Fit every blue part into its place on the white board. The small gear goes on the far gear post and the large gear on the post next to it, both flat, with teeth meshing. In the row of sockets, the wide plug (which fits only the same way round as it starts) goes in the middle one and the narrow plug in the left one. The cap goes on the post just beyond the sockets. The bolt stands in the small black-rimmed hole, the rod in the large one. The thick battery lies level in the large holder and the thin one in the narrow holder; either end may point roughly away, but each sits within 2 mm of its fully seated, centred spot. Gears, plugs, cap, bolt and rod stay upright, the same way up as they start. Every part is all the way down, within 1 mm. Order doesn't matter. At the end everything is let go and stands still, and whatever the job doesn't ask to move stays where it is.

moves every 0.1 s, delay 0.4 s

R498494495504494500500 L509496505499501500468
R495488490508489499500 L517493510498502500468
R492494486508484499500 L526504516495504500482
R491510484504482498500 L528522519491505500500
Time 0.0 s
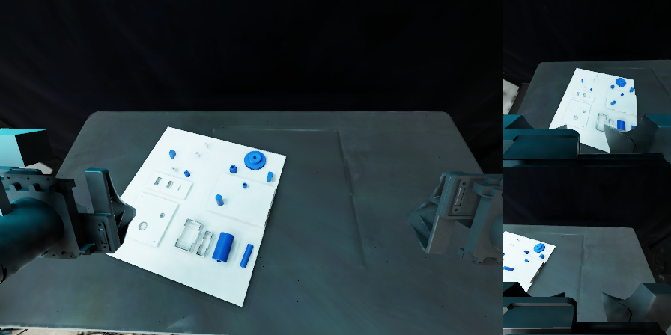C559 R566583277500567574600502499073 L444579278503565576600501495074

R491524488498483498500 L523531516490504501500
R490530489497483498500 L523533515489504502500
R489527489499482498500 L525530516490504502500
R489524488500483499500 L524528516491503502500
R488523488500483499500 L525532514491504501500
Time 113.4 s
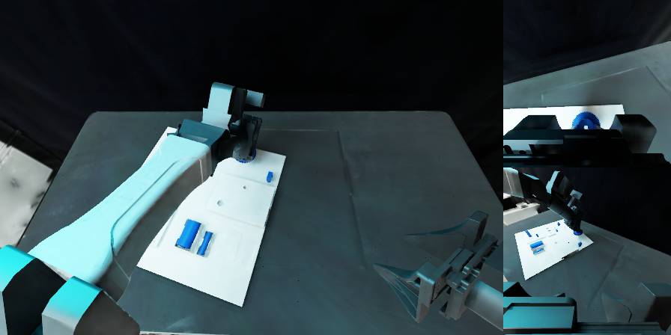C559 R553595267452553570583501556073 L490619335523572566594500467030

L458479496501494500490
L458480497502494499490
L462481497502495499490
L472490496502497499490
L483497495501499500490
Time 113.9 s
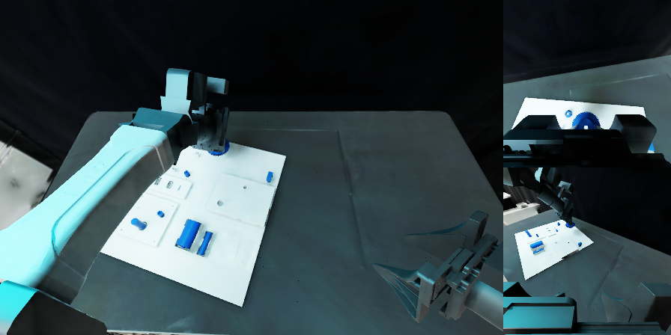C559 R553595267452553570583501556073 L473615337515573567598500478030

L491500495
L495500497501501500490
L494501497
L493503497
L493504496
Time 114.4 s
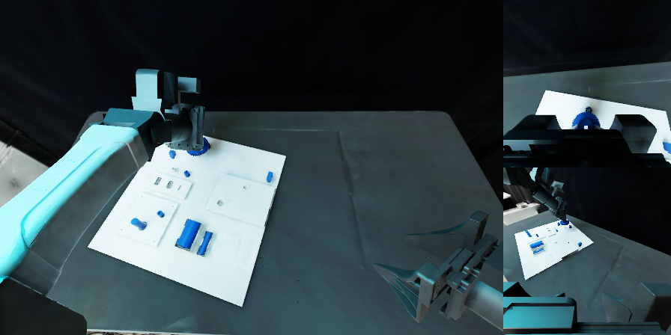C559 R553595267452553570583501556073 L460616338509574567599500487030

L495505495
L497506495
L497509495
L497510494
L497507494
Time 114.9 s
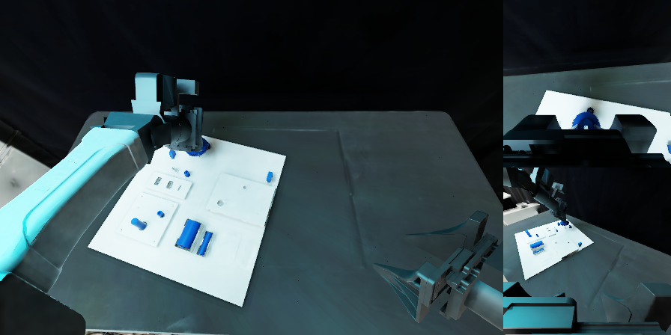C559 R553595267452553570583501556073 L459617338509573568599500487030

L497505494
L497502495
L498501496
L498502495
L497501496
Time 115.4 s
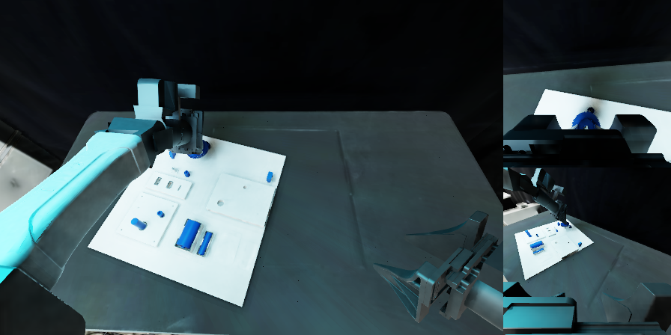C559 R553595267452553570583501556073 L459620338509573568599500487030

L497502495
L497502495
L498502495
L498502495
L498502495
L498502495
L497502495
L498499496
L499495498
L500493500
L500493499
L500493499
L501493499
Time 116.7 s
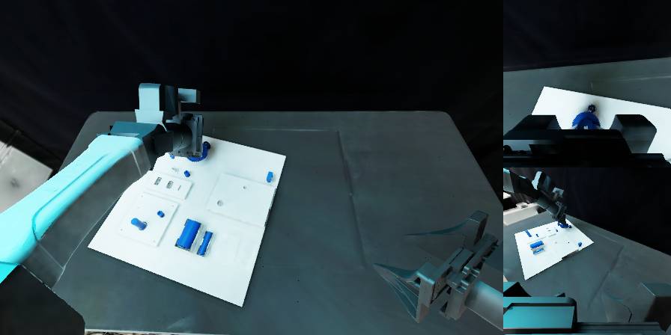C559 R553595267452553570583501556073 L458622337508574567599501487030

L501493499
L500493499
L500493500
L500493500
L501492500
L500493500
L500492501502502501490
L499491502503504502490
L499494502502504502490
L499497501501503501490
L500498501
L500500500
L500503500
L500505500499501500490
L500509498
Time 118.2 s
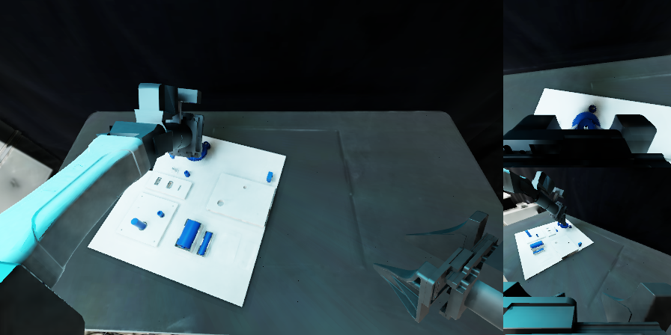C559 R553595267452553570583501556073 L458622337509574567599503485030

L500511498
L500513497497501500490
L500516497496501500490
L500518497496501500490
L500518497496501500490
L500516497496501500490
L500515497496501500490
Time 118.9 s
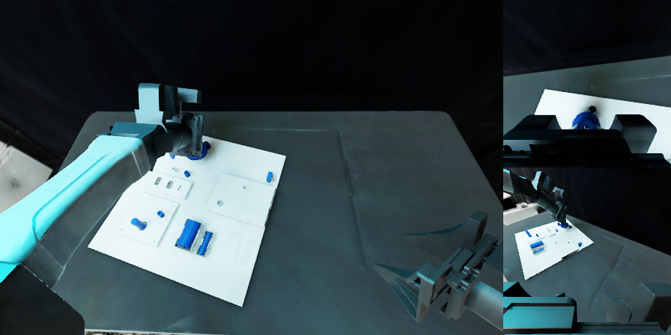C559 R553595267452553570583501556073 L458622338509573568599503484030

L500516497496501500490
L500517496496501500490
L500518496496501500490
L500518496495501500490
L500519495495501500490
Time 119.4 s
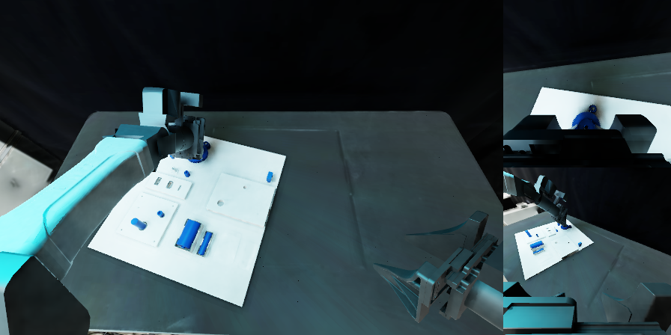C559 R553595267452553570583501556073 L458625338508574566599503484030

L500519495495501500490
L500500500500500500490
L500500500
hold
hold
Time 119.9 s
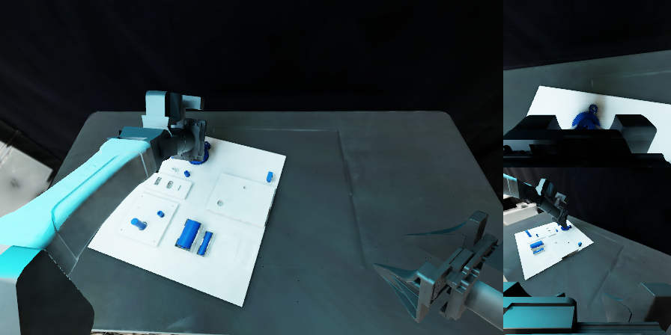C559 R553595267452553570583501556073 L458628338508575566599503484030

L500500499500500500514
L500499500500500500514
L503489499501500500513
L507479498503499500500
L504463503506500499500
L498447508510500499500
L510447500508500499500
L526450492506501498500
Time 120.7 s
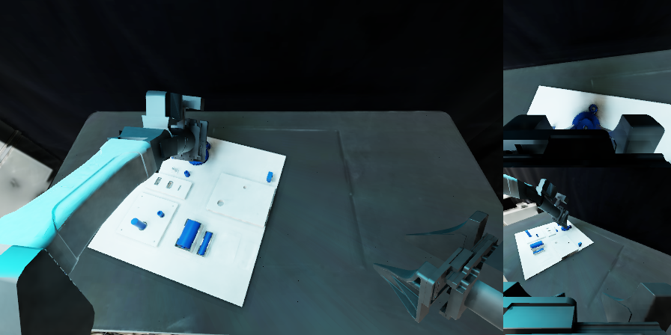C559 R553595267452553570583501556073 L458628338508575565599503484042

L529456488505501498500
L539462485505502498500
L540468481503502498500
L534475480
L533479479501500499500
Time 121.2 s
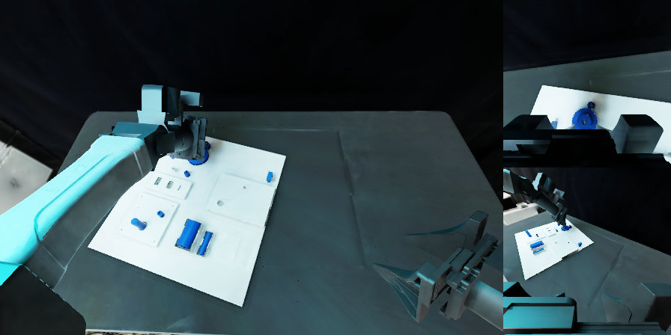C559 R553595267452553570583501556073 L460622335509575565599503483042

L534479478
L534479478501500499500
L536477477
L536477476502500498500
L530478479502500498500
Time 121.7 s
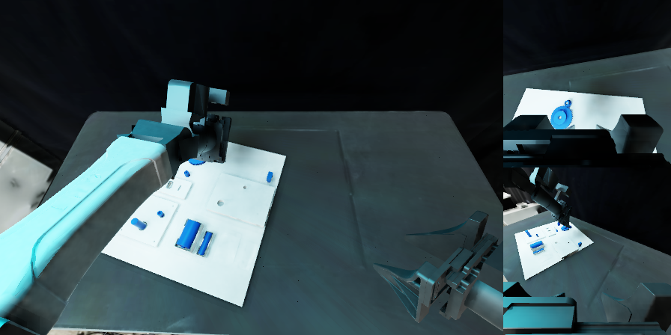C559 R553595267452553570583501556073 L477616328513575565597502478042

L532474482503500497496
L533471484504500497500
L535467486505500496500
L530477488504500497500
L522485491503500497500
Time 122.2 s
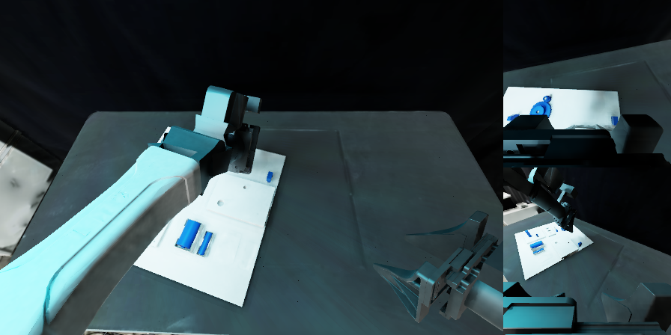C559 R553595267452553570583501556073 L490614321517576563596501474041

L514491494502499498500
L509496495501499499500
L508500495500500500500
L508503494
L507504494
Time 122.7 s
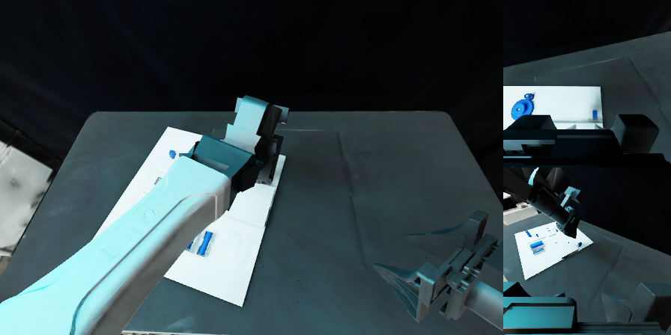C559 R553595267452553570583501556073 L501614315519577561595500470037

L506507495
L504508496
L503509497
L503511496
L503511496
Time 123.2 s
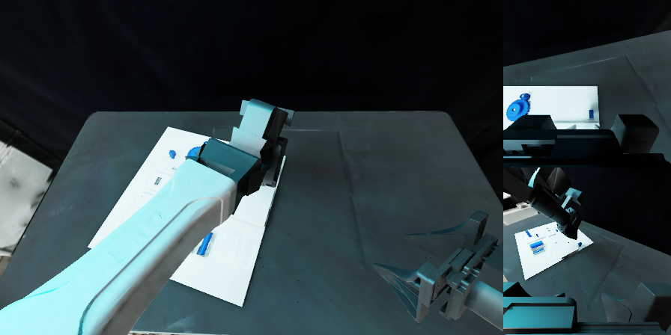C559 R553595267452553570583501556073 L504615314520577561595500469037

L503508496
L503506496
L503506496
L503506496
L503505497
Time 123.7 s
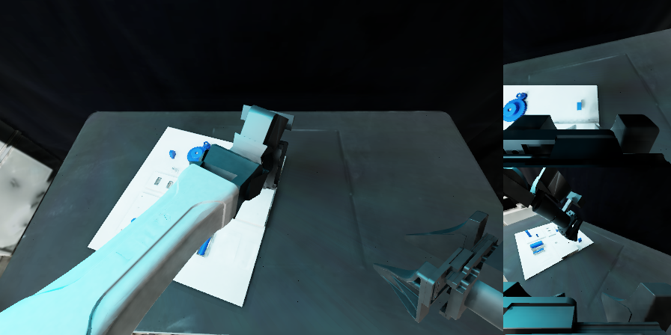C559 R553595267452553570583501556073 L504617314520576561595500469037

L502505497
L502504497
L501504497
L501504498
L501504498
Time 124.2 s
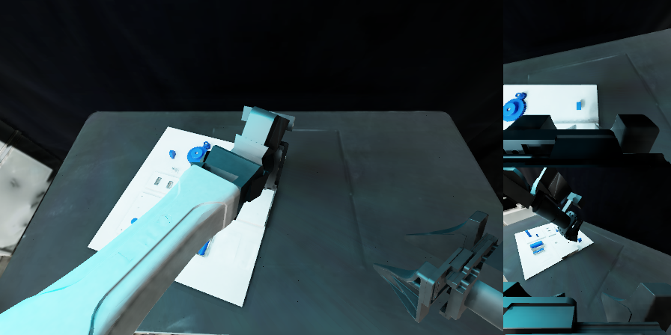C559 R553595267452553570583501556073 L504617313520576561595500469037

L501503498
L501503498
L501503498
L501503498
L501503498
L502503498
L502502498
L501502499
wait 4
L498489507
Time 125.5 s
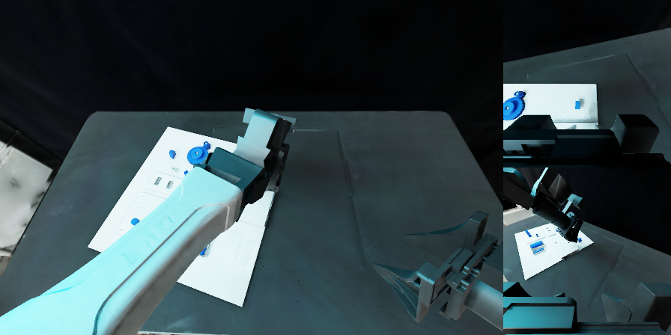C559 R553595267452553570583501556073 L505618313520576561595500470037

L496477514502500499500
L493480519502500498500
L492483522503500498500
L488492519
L489499515
L493499512500502500500
L498497510
L501497509501503499500
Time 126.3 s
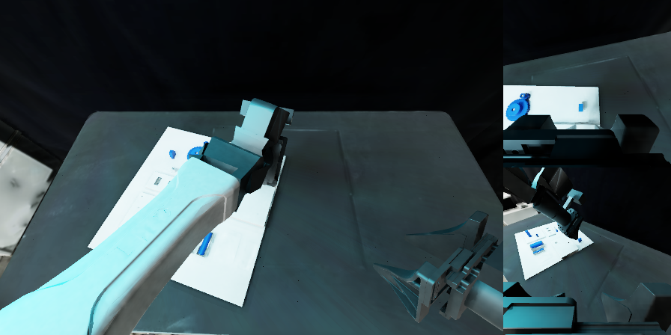C559 R553595267452553570583501556073 L503615315518577561596500472037

L501497508502503498500
L501498508502503498500
L501497507502503498500
L499499504
L499500503
